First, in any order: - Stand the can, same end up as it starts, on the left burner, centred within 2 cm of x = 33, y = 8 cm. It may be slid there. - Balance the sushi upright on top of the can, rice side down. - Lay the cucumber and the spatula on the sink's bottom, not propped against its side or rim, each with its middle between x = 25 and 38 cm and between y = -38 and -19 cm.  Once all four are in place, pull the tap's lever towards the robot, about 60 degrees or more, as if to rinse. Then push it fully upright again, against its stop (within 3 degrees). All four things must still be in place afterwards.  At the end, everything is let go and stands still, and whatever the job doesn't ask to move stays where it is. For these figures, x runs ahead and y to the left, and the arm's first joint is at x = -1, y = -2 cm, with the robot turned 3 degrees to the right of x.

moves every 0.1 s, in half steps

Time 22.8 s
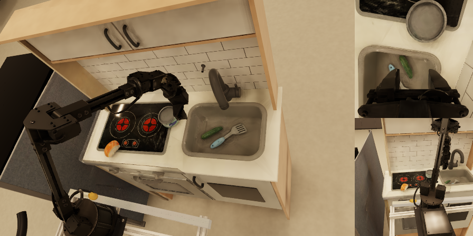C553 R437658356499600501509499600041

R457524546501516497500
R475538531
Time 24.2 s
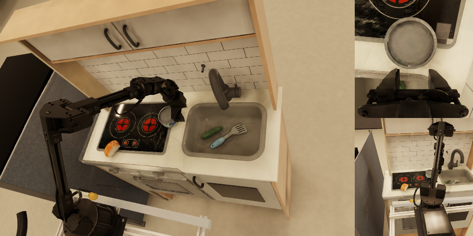C553 R432670360500600501513500599041

R463516503
R444506504
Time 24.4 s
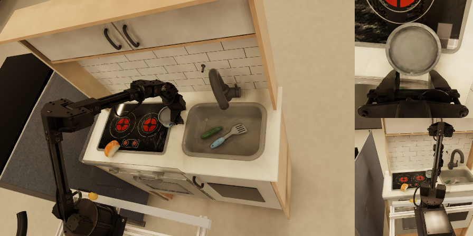C553 R429673359499600499515501599041

R425502511
R416498514
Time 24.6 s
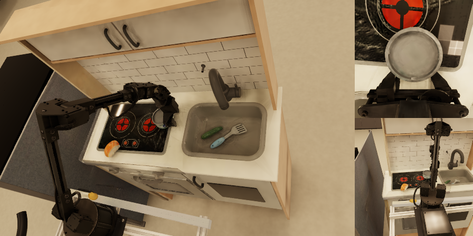C553 R424674360499600498515502599041

R415496517
R414496515
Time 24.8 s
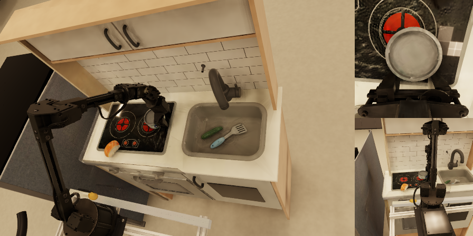C553 R414673361499600499514502599041

R416498514
R415498513
